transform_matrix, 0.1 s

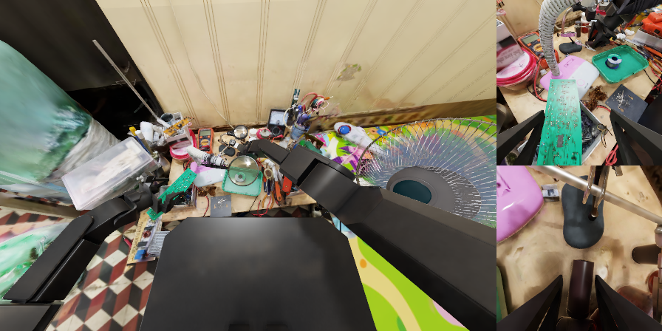R 636 62 21, 35 42 -84, 91 -37 19, 40. L 407 309 149, 66 -48 -57, -59 -81 0, 85. Base. Camera 217 23 646, 50 0 -87, 0 -100 0
right matrix: 0.228 0.910 0.347 0.636 0.827 -0.369 0.424 0.062 0.514 0.190 -0.836 0.021; gripper: 0.040
left matrix: 0.459 -0.591 0.663 0.407 -0.340 -0.807 -0.483 0.309 0.821 -0.004 -0.571 0.149; gripper: 0.085
base: 0.000 0.000 0.000

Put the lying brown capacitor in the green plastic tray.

right matrix: 0.226 0.909 0.349 0.637 0.828 -0.368 0.423 0.062 0.513 0.193 -0.836 0.022; gripper: 0.039
left matrix: 0.459 -0.591 0.663 0.407 -0.340 -0.806 -0.484 0.309 0.821 -0.004 -0.571 0.149; gripper: 0.086
